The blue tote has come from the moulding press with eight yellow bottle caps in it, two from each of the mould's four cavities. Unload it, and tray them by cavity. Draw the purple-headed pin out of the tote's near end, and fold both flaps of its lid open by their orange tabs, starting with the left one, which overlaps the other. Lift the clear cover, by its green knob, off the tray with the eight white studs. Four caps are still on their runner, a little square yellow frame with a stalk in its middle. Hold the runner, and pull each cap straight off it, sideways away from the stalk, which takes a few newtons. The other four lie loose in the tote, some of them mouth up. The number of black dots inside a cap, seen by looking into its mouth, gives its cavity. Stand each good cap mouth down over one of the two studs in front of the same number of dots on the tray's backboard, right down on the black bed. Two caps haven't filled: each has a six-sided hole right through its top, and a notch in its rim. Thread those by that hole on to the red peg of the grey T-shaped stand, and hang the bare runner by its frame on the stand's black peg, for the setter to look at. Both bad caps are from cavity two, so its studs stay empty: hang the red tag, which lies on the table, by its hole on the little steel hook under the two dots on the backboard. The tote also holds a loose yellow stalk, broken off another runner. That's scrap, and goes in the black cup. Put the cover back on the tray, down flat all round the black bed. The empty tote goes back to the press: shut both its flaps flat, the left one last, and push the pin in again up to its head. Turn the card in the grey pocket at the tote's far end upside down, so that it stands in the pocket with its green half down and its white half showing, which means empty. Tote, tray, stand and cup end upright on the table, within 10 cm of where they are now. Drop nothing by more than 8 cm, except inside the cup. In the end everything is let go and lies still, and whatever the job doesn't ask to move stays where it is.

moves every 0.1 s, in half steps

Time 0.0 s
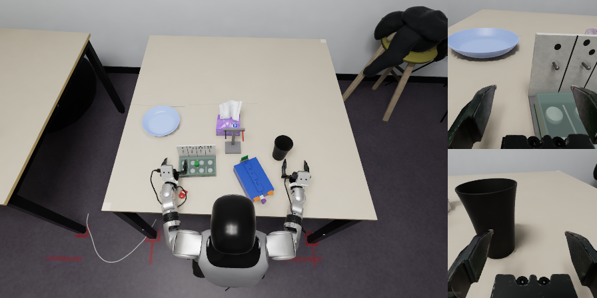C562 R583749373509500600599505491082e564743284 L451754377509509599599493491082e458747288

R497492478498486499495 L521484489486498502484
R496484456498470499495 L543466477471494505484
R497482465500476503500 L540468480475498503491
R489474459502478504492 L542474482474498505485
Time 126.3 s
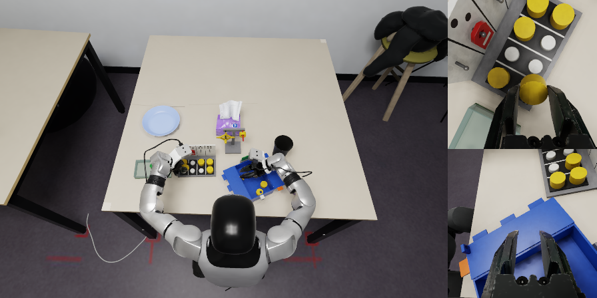C562 R521746353419558493507521597024e572712314 L462753365543588522549499413029e442712311

R513518513511486479500 L466538504492490514490
R511516516514486478500 L474536508493492512490
R510514510509492484500 L478524509497494508490
R511516511511490483505 L482510507498494506490
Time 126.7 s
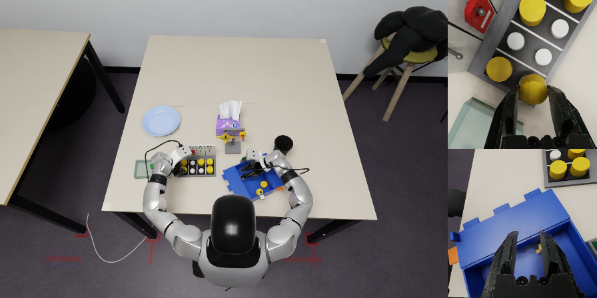C562 R522749354426566491502515599025e570711316 L459758366538591520551498414029e444713313

R509514514513486480505 L486502502
R511516519514484478500 L489500501
R513512513509492484500 L490500503
R511512511509492484500 L489500501
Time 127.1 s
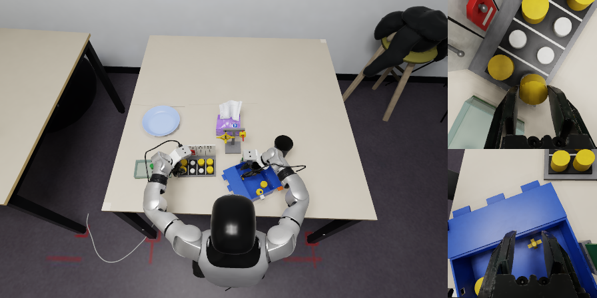C562 R523751356433574490494509599028e567710318 L459758366537591520552498414029e444713313

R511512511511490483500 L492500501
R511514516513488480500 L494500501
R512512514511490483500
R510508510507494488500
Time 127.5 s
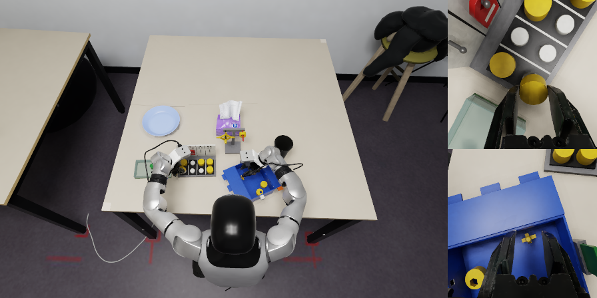C562 R524753358441580490488503599028e564709319 L458759366536591520552498415029e444713313

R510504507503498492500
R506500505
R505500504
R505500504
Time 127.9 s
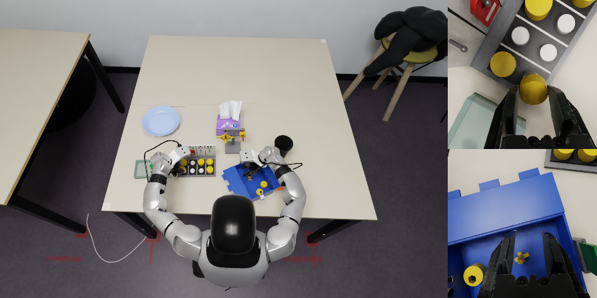C562 R524753358442581490487503599028e564709320 L458759366536591520552498415029e444713313

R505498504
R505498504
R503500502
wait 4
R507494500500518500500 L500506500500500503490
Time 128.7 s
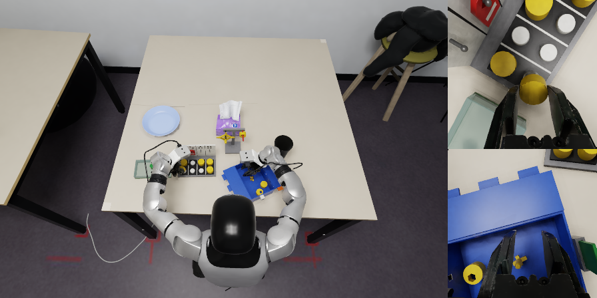C562 R525753358443582491489502599028e565708319 L458759366536591520552498415029e444713313

R513490500500534500500 L500514500499500504490
R512488494498542503500 L502518501498502506490
R497486488496542509500 L502522501497502508490
R499484489496544512500 L503516500496502505490
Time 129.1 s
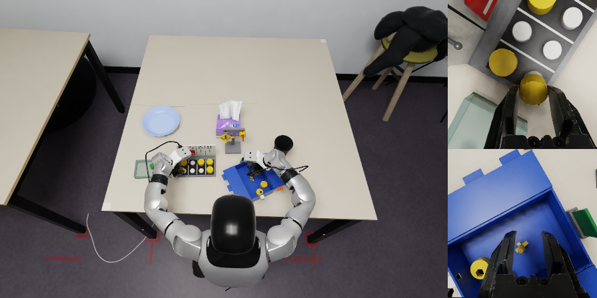C562 R530752359447584507513500599028e572707315 L457761366533593519553499415029e444714313

R500484487496544512500 L503506500
R501488488494546511500 L506502502
R500490487494544511500 L512502504
R501496488496544509500 L514502505
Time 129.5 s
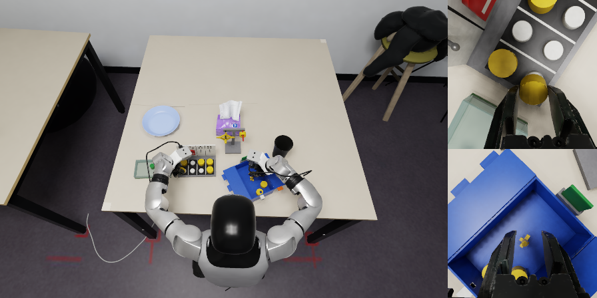C562 R533751359450583523540499592029e576707311 L458762366532593519553499415029e445714314

R505500486496544509500 L514502505
R504502488496542509500 L509502504
R504500488496538509500 L508504503
R500498490496530509500 L506504502
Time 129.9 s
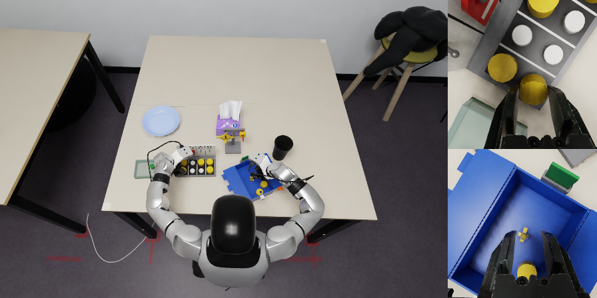C562 R536752358457583535562499579029e579710308 L458762367532593519553499415029e446714314

R497500488496528509500 L507504500
R497504488496530509500 L506504499
R497504488496526509500 L506502499
R491498488496514509500 L506502499
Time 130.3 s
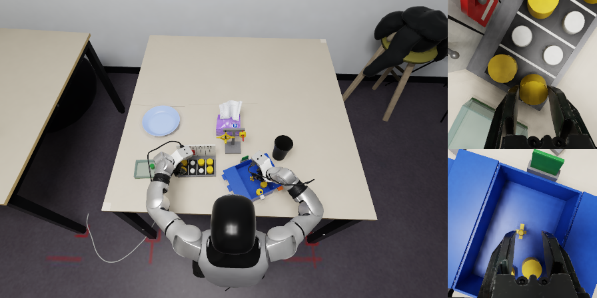C562 R538753358463583543575498567029e579713307 L459762367532593519553499415029e446714314

R489496489497504508500 L506504499
R487500487497500508500 L504504501
R485502486496498509500 L503502500
R484502488494498508500 L503502500
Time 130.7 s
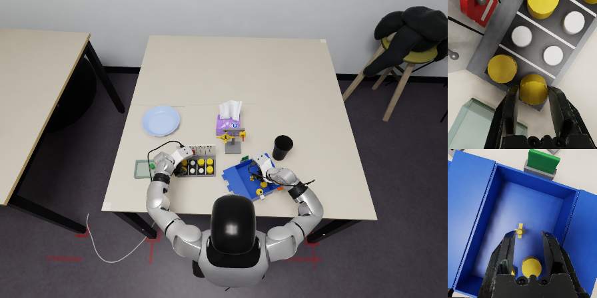C562 R538753358464582544576498565029e579714306 L459762367532593519553499415029e446714314

R484500491496498509500 L504502501
R489500491497498508500 L503502500
R495500496 L503502500
R497498498 L504502501
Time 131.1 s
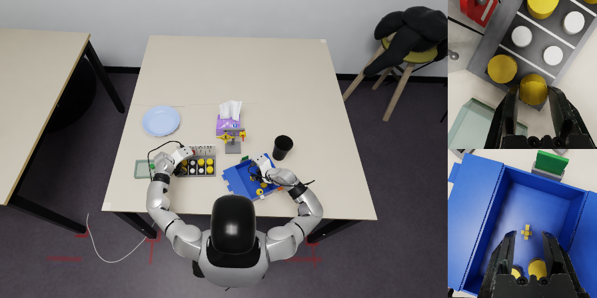C562 R537753357461582542575502566029e579714306 L459762367532593519552499415029e446714314

L503502500
L503502500
L503502500
L503502500
R499526502 L503502500500500500514
